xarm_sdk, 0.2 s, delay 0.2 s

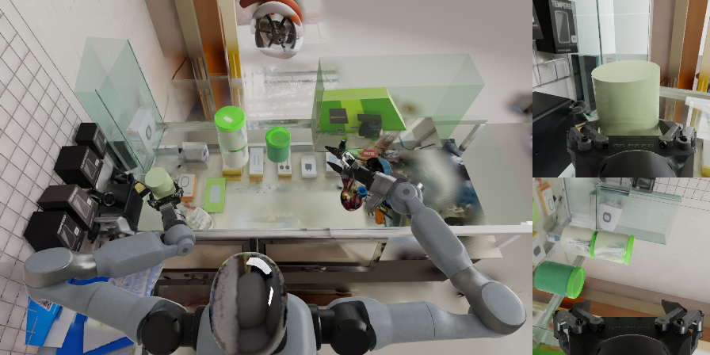R 549 -231 289, 66 75 -9, -10 20 98, 101. L 535 379 123, 87 41 -29, 42 -91 -1, 87. Camera -126 -41 1196, 54 2 -84, -1 -100 -2
right.set_servo_cartesian([548.5, -230.7, 289.2, 95.0, 11.7, 139.5])
right.set_gripper_position(847)
left.set_servo_cartesian([535.3, 379.4, 122.6, -177.2, -73.1, 22.3])
left.set_gripper_position(726)

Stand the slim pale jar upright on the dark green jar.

right.set_servo_cartesian([548.3, -230.7, 288.9, 95.0, 11.7, 139.4])
right.set_gripper_position(850)
left.set_servo_cartesian([536.9, 394.1, 168.7, -139.7, -72.9, -20.6])
left.set_gripper_position(499)
